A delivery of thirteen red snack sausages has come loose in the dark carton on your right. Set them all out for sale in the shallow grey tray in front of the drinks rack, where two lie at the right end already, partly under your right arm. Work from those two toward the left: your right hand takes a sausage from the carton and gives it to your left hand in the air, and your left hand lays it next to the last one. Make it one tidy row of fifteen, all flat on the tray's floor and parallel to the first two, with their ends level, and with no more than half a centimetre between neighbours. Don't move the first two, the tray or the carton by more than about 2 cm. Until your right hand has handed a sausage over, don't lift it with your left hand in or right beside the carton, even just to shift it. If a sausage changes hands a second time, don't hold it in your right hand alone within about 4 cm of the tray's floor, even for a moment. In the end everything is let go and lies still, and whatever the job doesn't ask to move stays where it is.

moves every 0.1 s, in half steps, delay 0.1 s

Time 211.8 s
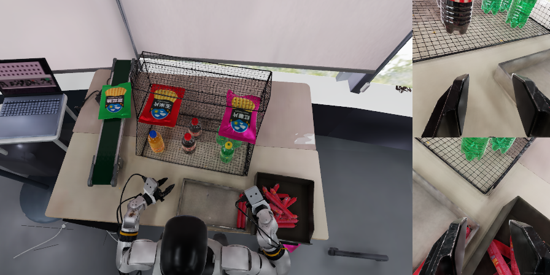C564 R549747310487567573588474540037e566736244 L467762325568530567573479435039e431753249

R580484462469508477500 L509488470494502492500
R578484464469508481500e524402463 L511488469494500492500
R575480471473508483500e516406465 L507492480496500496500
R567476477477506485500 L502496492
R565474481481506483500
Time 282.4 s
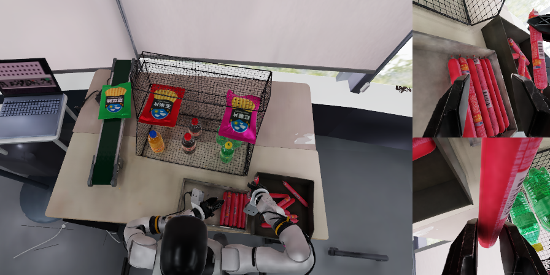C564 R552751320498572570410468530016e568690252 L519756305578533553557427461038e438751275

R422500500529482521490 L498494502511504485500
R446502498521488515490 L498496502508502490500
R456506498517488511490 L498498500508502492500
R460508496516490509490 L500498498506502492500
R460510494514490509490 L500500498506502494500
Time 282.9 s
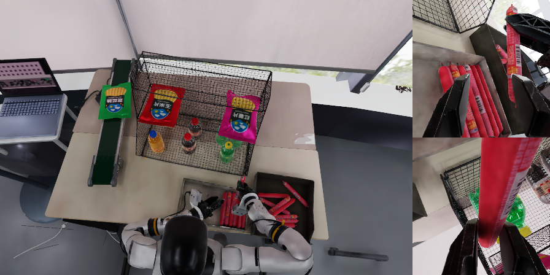C564 R538750321482556581414452515016e571698252 L520755305582521553548424456038e436751272

R472506495510492506490 L500500498506502496500
R478506495508492506490 L500500498506502496500
R478510495508492506490 L500502496504502496500
R478510495508492506490 L500502496504502496500
R480510495508494506490 L500502498504502496500
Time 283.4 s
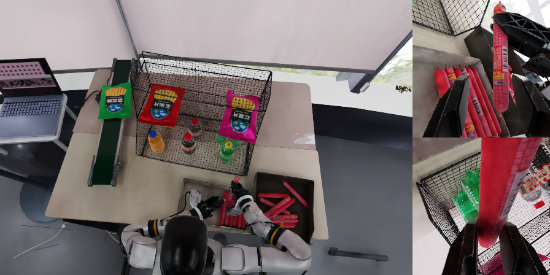C564 R532751321475548584416446506016e573706252 L520754305584516552544424453038e436751271

R480508493508494506490 L500502498
R480508493508494506490 L500502498502502496500
R484508493506494504490 L500502496
R488508493502494502490 L500502496
R492506492
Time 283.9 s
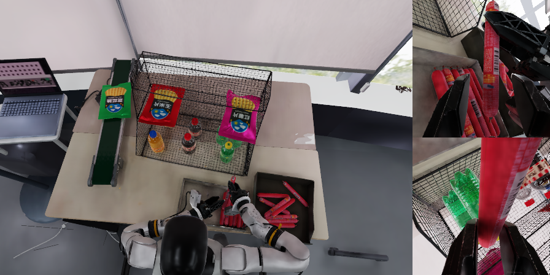C564 R530751322471541586418443500016e574712252 L520754305585512552541423451038e436752271

R492506492
R494506492
R494506492
R494504494
R496502496
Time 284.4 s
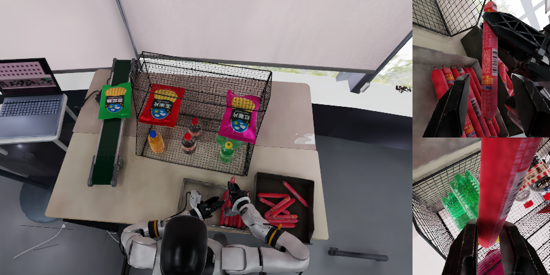C564 R529752321470542586418443499016e574712252 L520754305585512552541423451038e436752270

R496500498
hold
hold
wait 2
L510500510
L519498519502500500500
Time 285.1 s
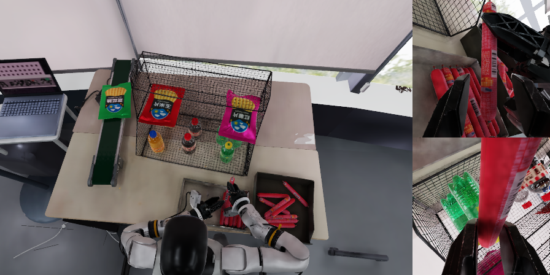C564 R528752321469542586418442499016e574712252 L520754305585512551541423451038e436752271

L529502529
L534504532502502502500
L531504529500502502490
L525506523500500502490
L515504513498500500475
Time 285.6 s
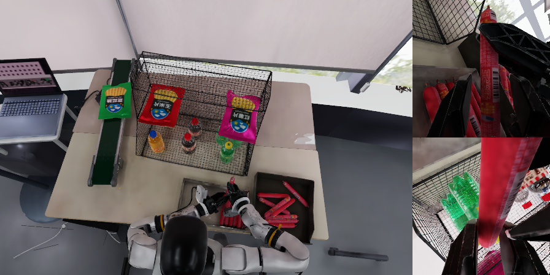C564 R529752321469542586418442499016e574712252 L527754310585511551541425448032e441752275

L506500510498500500480
L502498506500500498491
L500498506500500500494
L500498506500500500494
L500498506500498500494
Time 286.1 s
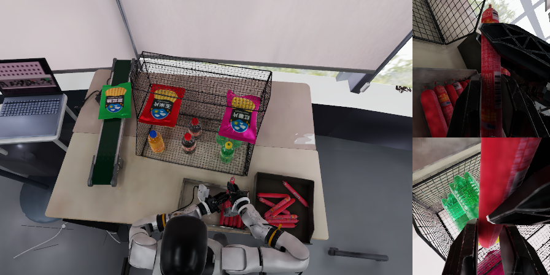C564 R529752321470542586418443499016e574712252 L528755310586512550541425448016e443752276

R500500500500500500514 L500498506
R498500500500500500509 L500498504
R500500500500500500505
L502496498
L502496498
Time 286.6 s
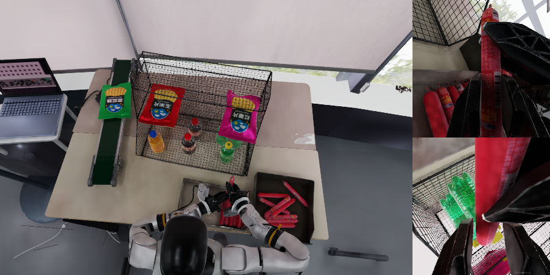C564 R528752321469541586418442498025e574712251 L528755311585512551542425449016e443752276

hold
R507494486500502500511
R513488471498502500511
R519486471492506502507 L496502500498500502490
R523486483484512507500 L490504500496498506490
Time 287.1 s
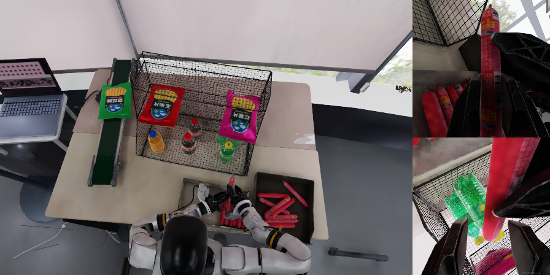C564 R530751317471544585417444500035e573706251 L528755311585512551542425449015e443752276

R527492487480516507500 L480510499491494516504
R529498487478518507500 L472514497487490523500
R531502485478520507500 L470518495485488527490
R535506484476520505500 L470522493485488529490
R541510482474520505500 L472524491485488531504
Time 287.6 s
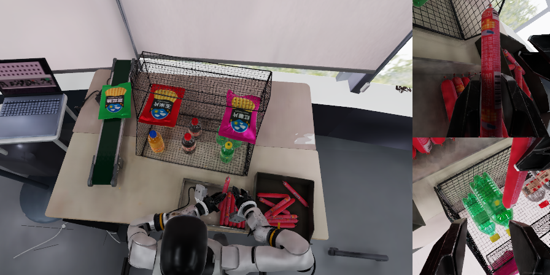C564 R536749314478554581418445515036e567689253 L523757311579528555555428458015e441751277

R545514478472522505500 L472526491483486531500
R545516478474522505500 L475526489483486531490
R545520476474520505500 L477526487483488531490
R549528470470520503500 L481528487483488531504
R549528470470520503500 L483532485483488531500
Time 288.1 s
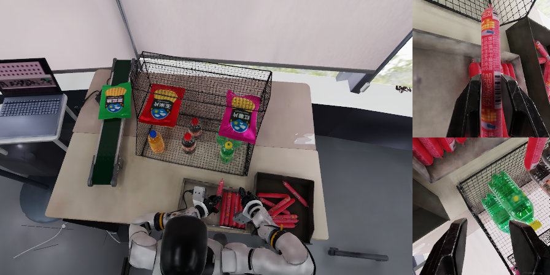C564 R543748312485564575422446530036e564684248 L518762309564550558574438473015e443751278

R553530468466522502500 L487536481483486533490
R554530465466522502500 L489540480484486535490
R560528465462526504500 L495546480487490527504
R566530461460528504500 L499552482493494516500
R570528461458530504500 L501548486498498508490
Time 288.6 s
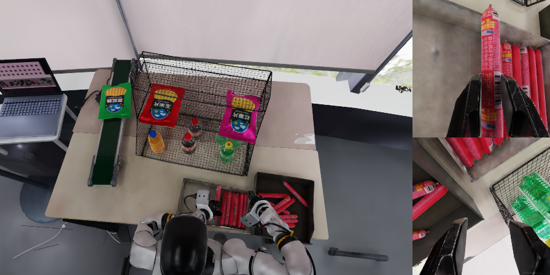C564 R553751307494579561427455551036e565687242 L516768305547568556587452486015e450752279

R565520467462528506500 L506538490
R543510480476520505500 L504524494502500502504
R537508484480516505500 L504518496
R535508484480516503500 L502516496500500502490
R537508486478518503500 L502516494
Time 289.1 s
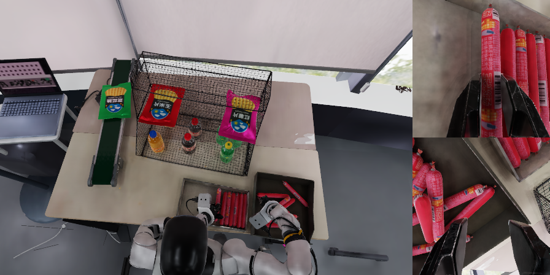C564 R564755301501591542436468570036e566687243 L517774303545569557588454487015e451754276

R526504491486514503500 L502512494500502502504
R522502493488512503500 L502508496
R520502493488512503500 L502506496500500500490
R520502493488512503500 L500506498
R518502493490512502500 L500506498500500502504
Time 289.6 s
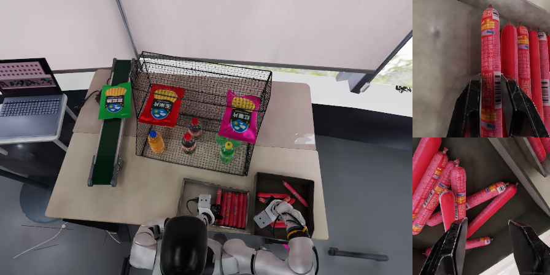C564 R569757298503595531442477578036e567689245 L518775303545569557588454487015e451754276

R518502493490512502500 L500506496
R518502495490512502500 L498506496500502502490
R514500497494510502500
R508498500498506502500 L500502500500500500504
R504498500
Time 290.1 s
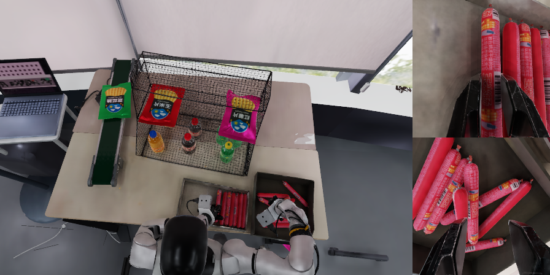C564 R572758297505597524446482582036e568690246 L517776303545569557588455486015e451754275

R504498502 L500500500500500500490
R504498502
R504498502 L500500500500500500504
hold
L500500500500500500490
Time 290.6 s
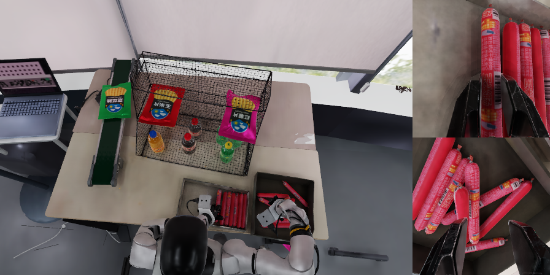C564 R572757297505597524447482583036e568690246 L517776303544569557588455486015e451754275

hold
L500500500500500500504
hold
R506508498500498504500 L500498494500500500506
R510516496500496508500 L497498488
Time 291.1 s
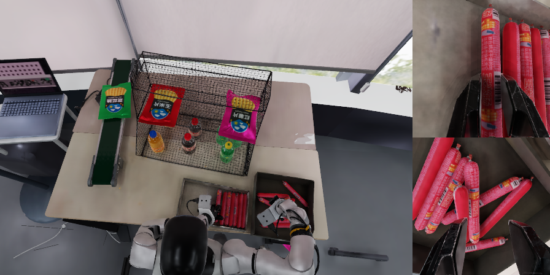C564 R572757297504597524448482583036e568690247 L518776303545569557588455486015e451754275

R516530491501492514500 L499498488500500500514
R522540489501490518500 L502496494500500500505
R518544491503490520500
R516544491503490520500 L502498500
R512540493501488518500 L504494502
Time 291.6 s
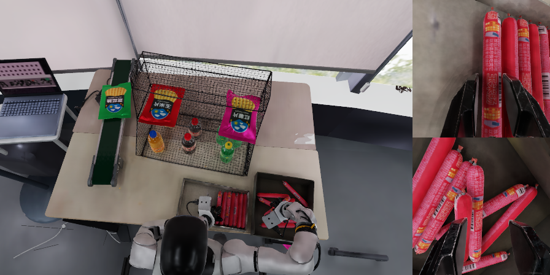C564 R574765297488596526446472580036e570695250 L518776301545569557588454486021e452755275

R508536494501488518500 L504490506
R506534496500494510500 L510492504500500502507
R510538490 L518494499498500500507
R509538488492500494491 L518498497
R504528498496500496491 L512502499
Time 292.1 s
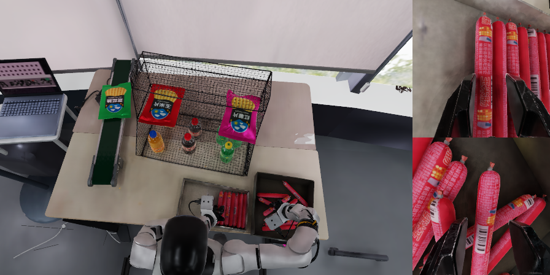C564 R574772298477593527446464576034e572701255 L520774301545569557588454486027e454754275

R502514500500500496489 L508500500e514504491
R506506496498500496493 L504496500e510504492
R506502494498500498483 L498488508
R506502494498498498485 L493480516
R504502496500498498492 L495468516504504492500
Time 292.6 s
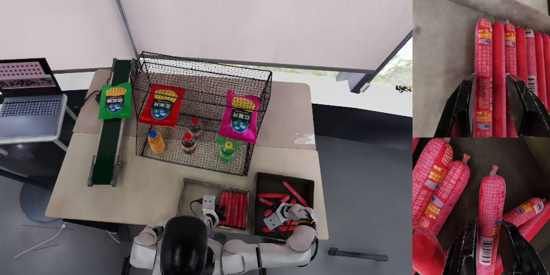C564 R574775298477594527446465576016e572703256 L521773302545569557588455486027e455755275

R502502496500498498492 L495460514505510486500
R502486496500500498492 L497452512509516476511
R502468496 L498448510511518469511
R500452498504500504490 L500464504505512478506
R494446508508500508490 L502480500502506490500
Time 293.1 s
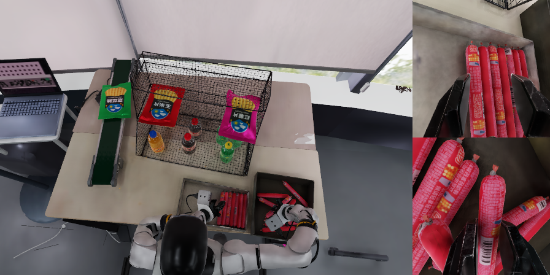C564 R575772296479594525445467576016e572701255 L520764305558559557580444476037e449753278

R492450508510500508490 L502494500
R494466510508500506490
R494472508506500506490
R492474510508500508490
R496472510508500506490
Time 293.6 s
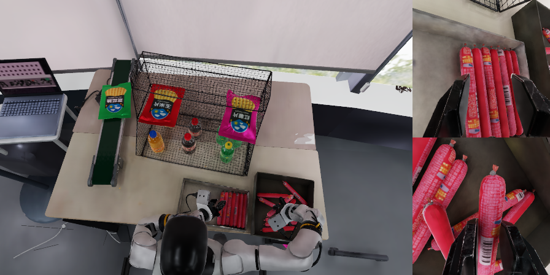C564 R575765296476593528445463575016e571698253 L520763305560557556578442475038e448753278

R498472510508500504490
R498474508506500504490
R498474508506502504490
R498474508508502504490
R498480508506502504490
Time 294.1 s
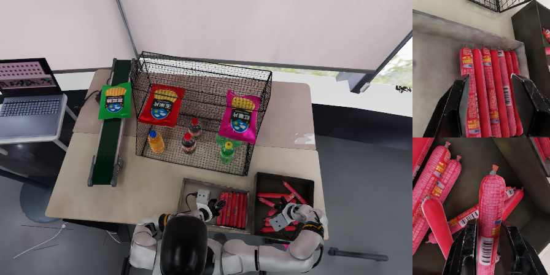C564 R575761296474592530446460574016e571696252 L520763305561557556578442475038e448752278

R496486508506500504490
R496490510
R496492510
R498494508
R498494508
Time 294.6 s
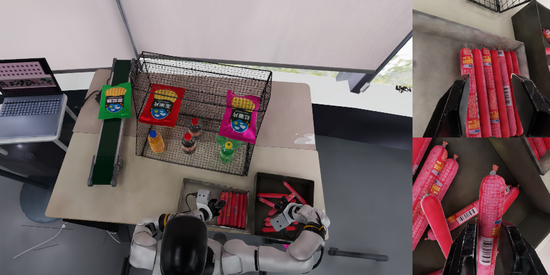C564 R575759297473591532447458574016e571696251 L520763305560557556578442475038e448752278

R498496506
R500496504
hold
hold
hold
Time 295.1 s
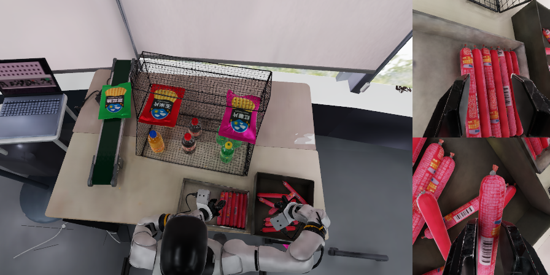C564 R575758297473590533447457573016e571696251 L520763305560557556578442475038e448752278

hold
R484496501504494500490 L498496500502502496500
R470490501508488498490 L494490502504504492500
R454488498512480497490 L490484502505506486500
R448492496514476495490 L490478502507508482500
R440496497516474495490 L492478500507508480500
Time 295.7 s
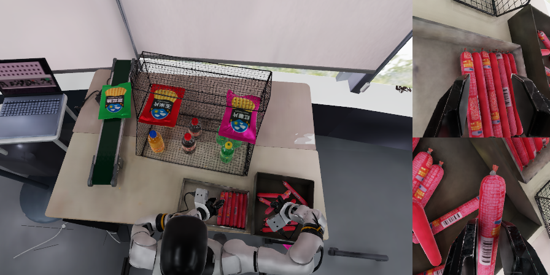C564 R569756298470588536442453566016e569693249 L519761306564552556574440471038e445752277

R436500497516474495490 L496476500507508478500
R432506495516474497490 L498478500507508480500
R428508495516474497490 L498480500507508480500
R424512495516474497490 L500482500509508480500
R418514496516472495490 L500484500509506482500
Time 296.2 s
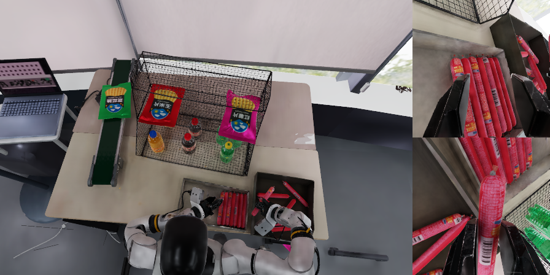C564 R554756298464583542430446547016e567689245 L518758306575539553562431463038e438751275

R446512494510482496490 L500488502507504488500
R448512494512482495490 L500492502506504490500
R440518495514478495490 L502494500505504488500
R442516495512478497490 L500496500506502490500
R442516495514478497490 L502496500506502490500
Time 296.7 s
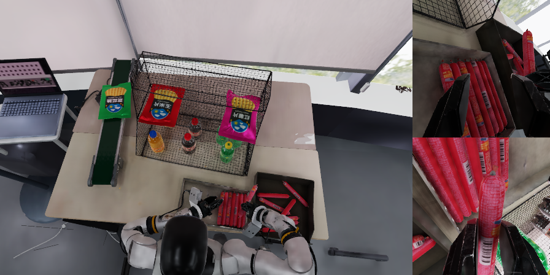C564 R540758298458579545424443529016e567689245 L518755306581529551553426457038e436750273

R446518496514480495490 L502496500506504490500
R444518495512478497490 L504498498506504490500
R462514494508484498490 L502500498504502494500
R470514493508486496490 L502500498504502494500
R472514491506486496490 L502500496502502494500
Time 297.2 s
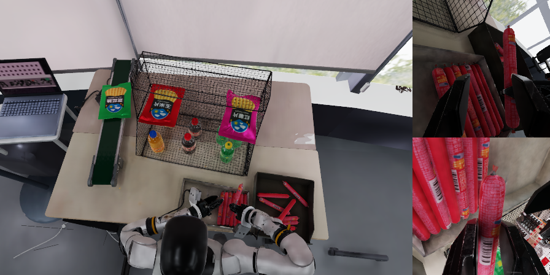C564 R529760299453575547420441513016e569693248 L519754306584521550546425453038e435751272

R472512491506486498490 L502502496502502494500
R476510493506488498490 L502502496
R480510493504490498490 L502500498502502496500
R480510493504492498490 L502500498
R480510491504492498490 L502502496502500496500
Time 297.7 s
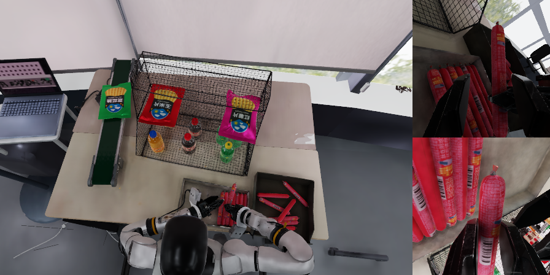C564 R525761299450573547419442504016e571695251 L520754305586517548543424452038e435751271

R480508491504490500490 L502502496
R484506491502492500490 L502500498502500498500
R490506490
R494506490
R494504490
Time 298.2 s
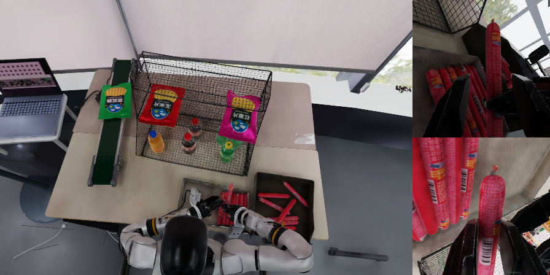C564 R522762299449572548418442500016e571697252 L520754305586516548542423451038e435751271

R494504490
R494504490
R496504492
R498502496
hold
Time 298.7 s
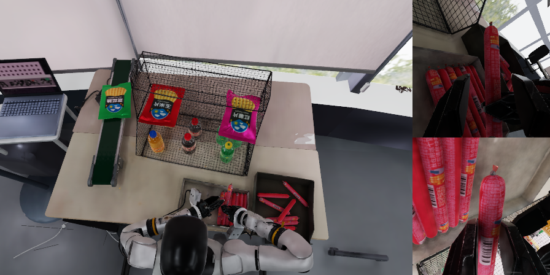C564 R522762298449572547418443499016e571697252 L520754305586516548542424451038e435751271

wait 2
L512500507
L523500515498500500500
L533502523
L535508526494498504500
L529508525494498504490
